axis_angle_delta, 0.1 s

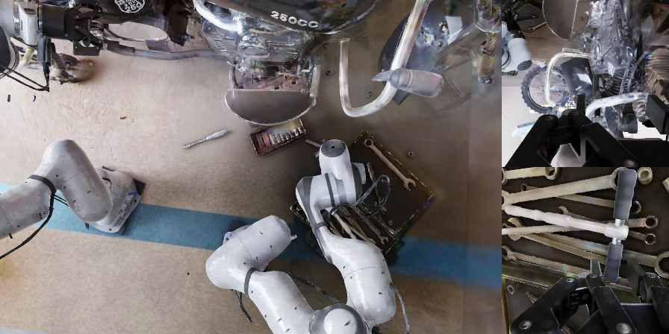R 264 -494 48, -26 -36 -90, 34 83 -44, 35. L 386 254 511, 40 -81 -43, 90 44 0, 68. Camera 76 -234 1447, 13 5 -99, 38 -93 0

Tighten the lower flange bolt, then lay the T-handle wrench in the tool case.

right position: 0.2 1.0 4.3; rotation: 0.64 0.65 -0.41 0.9; gripper: 3.5
left position: 0.0 0.0 0.0; rotation: -0.12 -0.97 0.21 0.1; gripper: 6.8
